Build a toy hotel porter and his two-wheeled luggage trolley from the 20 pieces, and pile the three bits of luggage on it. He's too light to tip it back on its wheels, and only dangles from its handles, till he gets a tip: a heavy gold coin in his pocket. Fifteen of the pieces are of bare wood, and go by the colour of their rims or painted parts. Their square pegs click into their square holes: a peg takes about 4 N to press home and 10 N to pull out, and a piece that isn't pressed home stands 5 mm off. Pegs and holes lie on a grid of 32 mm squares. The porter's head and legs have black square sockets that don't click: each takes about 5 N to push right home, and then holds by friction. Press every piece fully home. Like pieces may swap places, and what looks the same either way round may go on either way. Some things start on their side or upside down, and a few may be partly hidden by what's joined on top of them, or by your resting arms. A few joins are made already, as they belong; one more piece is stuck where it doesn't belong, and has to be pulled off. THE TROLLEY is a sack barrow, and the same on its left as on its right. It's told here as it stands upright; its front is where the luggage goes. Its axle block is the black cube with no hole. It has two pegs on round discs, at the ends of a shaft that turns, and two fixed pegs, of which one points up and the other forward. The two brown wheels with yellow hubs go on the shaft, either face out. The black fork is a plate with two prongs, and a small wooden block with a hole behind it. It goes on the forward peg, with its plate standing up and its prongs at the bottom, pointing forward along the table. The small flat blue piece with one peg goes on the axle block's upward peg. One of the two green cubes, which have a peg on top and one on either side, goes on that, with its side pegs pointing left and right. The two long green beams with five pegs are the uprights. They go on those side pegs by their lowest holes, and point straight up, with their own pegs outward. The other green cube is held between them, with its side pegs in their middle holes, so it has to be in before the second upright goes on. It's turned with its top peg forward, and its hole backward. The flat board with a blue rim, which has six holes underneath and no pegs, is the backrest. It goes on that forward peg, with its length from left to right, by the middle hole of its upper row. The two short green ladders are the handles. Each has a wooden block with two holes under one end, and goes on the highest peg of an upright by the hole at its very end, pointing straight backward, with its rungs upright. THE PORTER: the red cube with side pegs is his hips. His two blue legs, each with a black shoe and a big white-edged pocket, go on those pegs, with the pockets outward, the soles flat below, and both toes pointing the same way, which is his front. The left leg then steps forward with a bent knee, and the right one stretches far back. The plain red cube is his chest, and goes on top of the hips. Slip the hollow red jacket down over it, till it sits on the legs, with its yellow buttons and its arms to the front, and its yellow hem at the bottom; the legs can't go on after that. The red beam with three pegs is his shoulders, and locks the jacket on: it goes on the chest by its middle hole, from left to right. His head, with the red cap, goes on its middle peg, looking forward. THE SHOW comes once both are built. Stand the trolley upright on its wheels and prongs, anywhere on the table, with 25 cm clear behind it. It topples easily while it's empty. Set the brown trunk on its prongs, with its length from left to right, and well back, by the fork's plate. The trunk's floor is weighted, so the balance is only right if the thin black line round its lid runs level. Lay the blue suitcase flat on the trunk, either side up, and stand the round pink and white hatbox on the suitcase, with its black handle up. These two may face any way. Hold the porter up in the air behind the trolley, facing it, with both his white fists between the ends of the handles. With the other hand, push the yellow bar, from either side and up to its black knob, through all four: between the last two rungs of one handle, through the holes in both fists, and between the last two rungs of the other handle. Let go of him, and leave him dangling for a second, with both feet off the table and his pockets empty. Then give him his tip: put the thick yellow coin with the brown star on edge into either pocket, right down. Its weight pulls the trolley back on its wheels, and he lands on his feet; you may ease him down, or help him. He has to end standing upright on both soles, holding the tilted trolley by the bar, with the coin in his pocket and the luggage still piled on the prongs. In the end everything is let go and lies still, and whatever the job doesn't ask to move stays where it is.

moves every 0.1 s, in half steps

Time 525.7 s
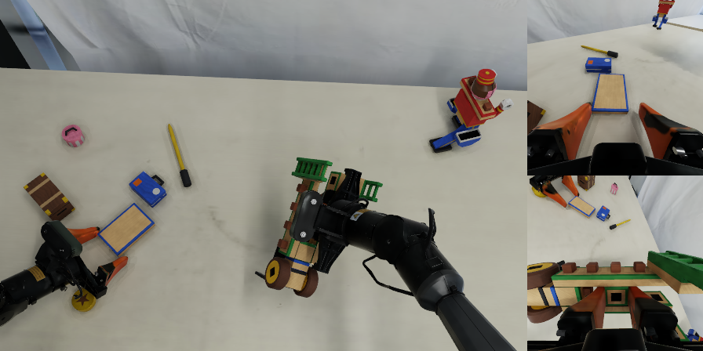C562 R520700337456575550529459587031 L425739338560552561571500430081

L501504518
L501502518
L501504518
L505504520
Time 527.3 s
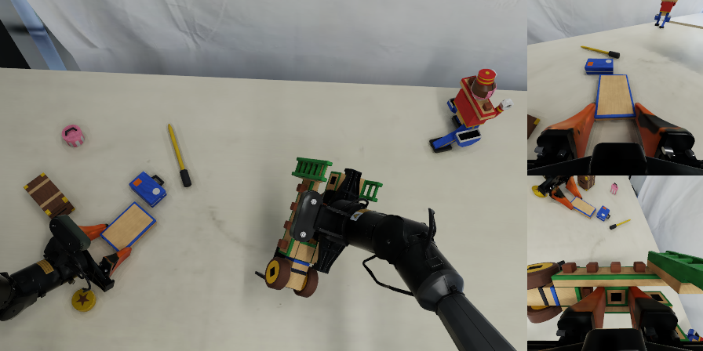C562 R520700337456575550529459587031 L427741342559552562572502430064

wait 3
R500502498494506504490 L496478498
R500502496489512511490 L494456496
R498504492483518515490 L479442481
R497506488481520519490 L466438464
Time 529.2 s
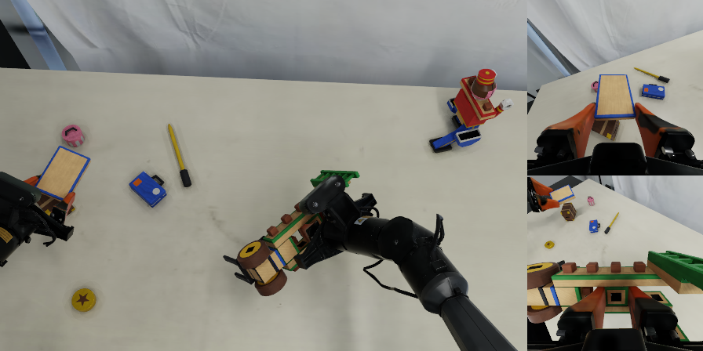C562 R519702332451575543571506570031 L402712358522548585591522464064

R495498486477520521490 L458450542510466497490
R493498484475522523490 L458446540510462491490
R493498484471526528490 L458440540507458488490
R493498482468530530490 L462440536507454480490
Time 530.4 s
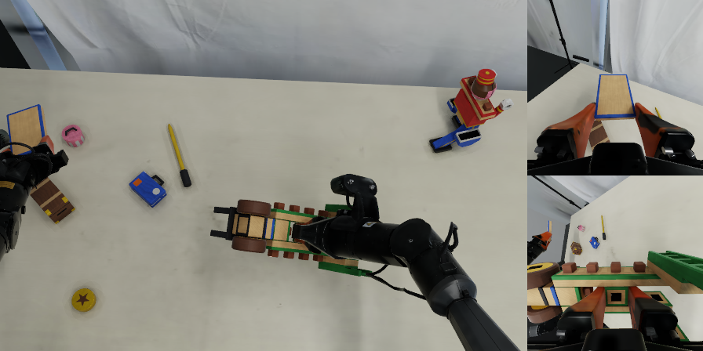C562 R516702328441572537580559513031 L396697369486550585595483526064

R487488483466528532490 L540504494490476454490
R487488483466528532490 L550506493487480453490
R487486485464528532490 L556506491488484455490
R487484485464526534490 L565506488486488455490
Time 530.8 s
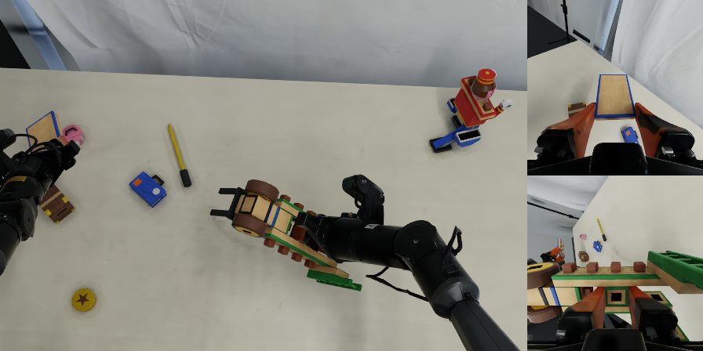C562 R515700326437569535570570489031 L404699368491560579585463538064

R487484485464526534490 L571508486485488453490
R487484485464526534490 L577508484483492453490
R487482485464526532490 L583508484481494451490
R487482487464524532490 L587504481481496453490
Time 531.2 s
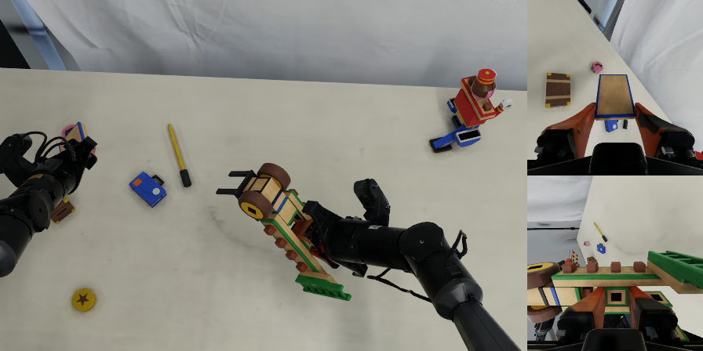C562 R513699325433566534555575464031 L416702365504569573570446547064

R487480487466522532490 L591502479482500455490
R489484489473514525490 L563500485486500471490
R489484489475514525490 L563498483486502471490
R487482487473516527490 L571498480486502469490
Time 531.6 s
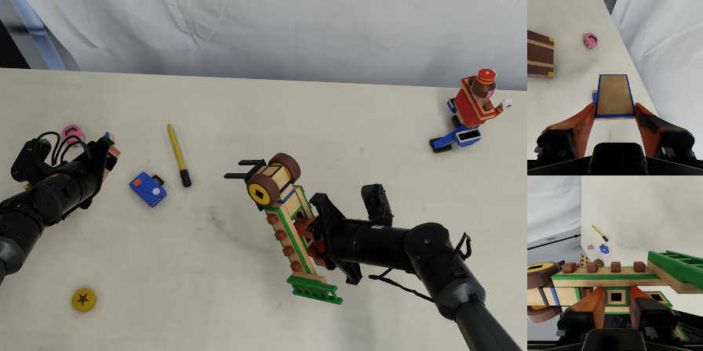C562 R513697325429562533541575448031 L428703362518573566558438553064

R489484487475514523490 L563498483487502473490
R489482489475514525490 L569496480486504471490
R489480489473514527490 L573496478484504467490
R489480489477512525490 L565496480484504471490
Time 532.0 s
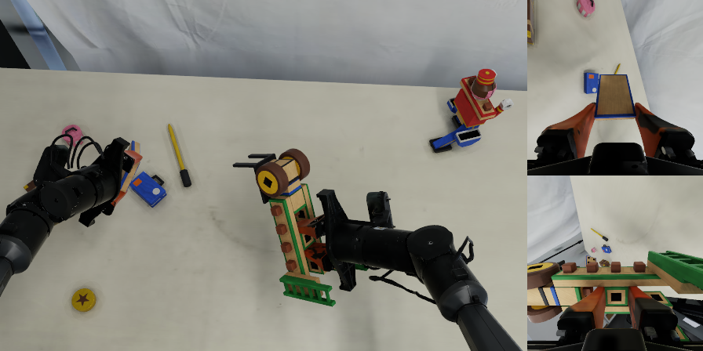C562 R512696325427559534527571434031 L439703359531574560547433558064

R487478489475512525490 L571496476482506471490
R487478489473512527490 L575496472480506469490
R489478491475510525490 L567500474483506473490
R489478491475512525490 L571500472480506471490
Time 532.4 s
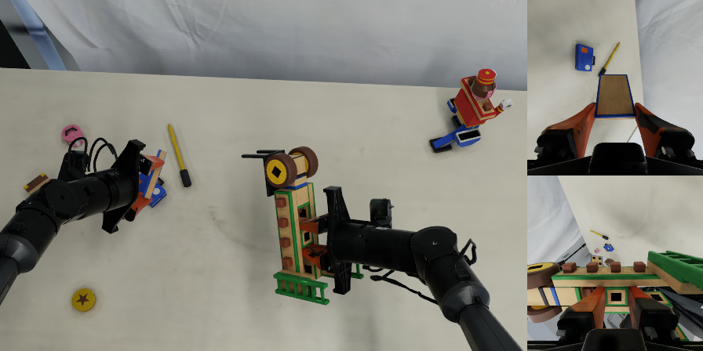C562 R511694325424556533513564424031 L450702355544573553538432562064

R489476491473514527490 L576498470478508469490
R489478491475510525490 L567498472481508473490
R489476491475510527490 L568496468478508471490
R489476491475510527490 L574494466476508469490
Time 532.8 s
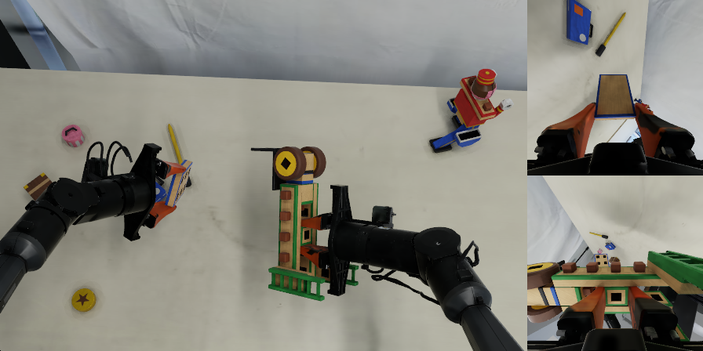C562 R511692325422552534500554416031 L461701351556570544530433568064

R489478491479508525490 L565496471479508473490
R482484493483504521490 L568492466476510471490
R476490495489502517490 L574490462476510467490
R474492495493498514490 L562490467479508473490
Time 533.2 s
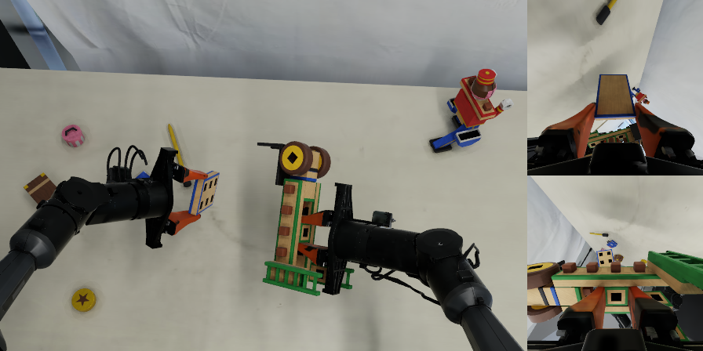C562 R510690325420549535491547412031 L472699346569564535522437574064

R480494493495498510490 L566486462476510471490
R486496495496498508490 L570484460474512469490
R490498495496496506490 L558488467479510473490
R492496494496496506490 L562482463476510471490
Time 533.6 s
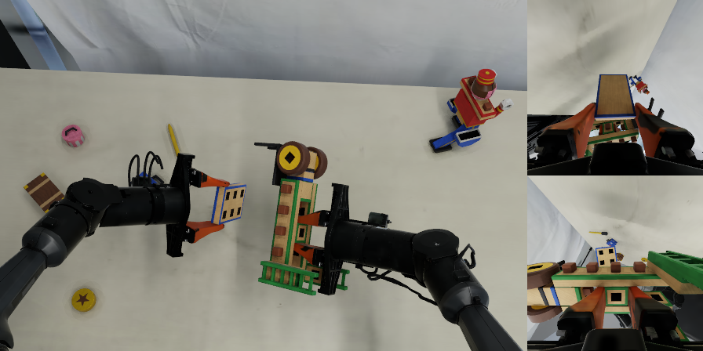C562 R509691325419548534490546412031 L482697340579557525516442580064

R492496494498496506490 L562480463474510469490
R492496494498496506490 L552484467477510473490
R492496494498496504490 L546480469481508477490
R494496494 L541478472485508481490
